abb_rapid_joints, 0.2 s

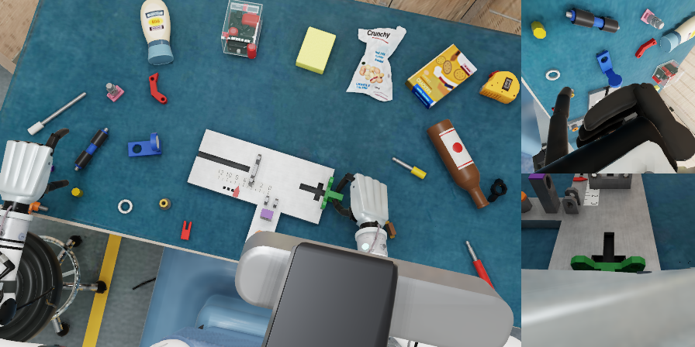R joints 25 -103 23 -93 -46 57 -33, 390 -134 30, 6 76 -65, 100 -9 -1, 13, tips -30 86 132, -34 114 131, -30 80 72, -46 83 67, -64 89 60. L joints -5 -69 -3 -88 84 86 9, 330 433 170, 45 -46 -77, 88 6 47, 96, tips 35 45 139, 37 158 134, 32 81 71, 49 85 65, 65 90 57. Camera 194 1 1125, 19 4 -98, 20 -98 0
T_ROB_R: MoveAbsJ [25.3,-102.5,22.9,-93.4,-45.8,56.9,-33.1], vmax, fine, tool0;
T_ROB_R: g_MoveTo 13.2;
T_ROB_R: Set_thumb [-29.6,86.2,132.0];
T_ROB_R: Set_index [-34.1,114.2,130.5];
T_ROB_R: Set_middle [-29.5,80.0,72.2];
T_ROB_R: Set_ring [-46.4,83.4,66.5];
T_ROB_R: Set_little [-63.7,88.9,60.0];
T_ROB_L: MoveAbsJ [-5.4,-68.9,-2.9,-88.4,84.2,86.3,9.5], vmax, fine, tool0;
T_ROB_L: g_MoveTo 96.0;
T_ROB_L: Set_thumb [35.4,45.4,138.6];
T_ROB_L: Set_index [36.8,157.7,134.4];
T_ROB_L: Set_middle [32.0,80.5,71.3];
T_ROB_L: Set_ring [49.1,85.4,65.2];
T_ROB_L: Set_little [65.4,90.0,57.3];

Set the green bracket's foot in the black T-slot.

T_ROB_R: MoveAbsJ [25.9,-103.2,23.1,-93.4,-45.2,57.5,-33.8], vmax, fine, tool0;
T_ROB_R: g_MoveTo 0.0;
T_ROB_R: Set_index [-34.0,114.0,130.4];
